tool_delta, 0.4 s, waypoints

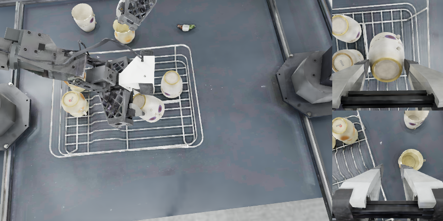R -126 597 475, -60 79 12, 22 2 98, 26. L -75 628 239, 47 88 1, 1 0 -100, 53. Camera 794, -1 94 33, 100 2 0

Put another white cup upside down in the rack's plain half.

R487525578496471504501 L489505528501465498460
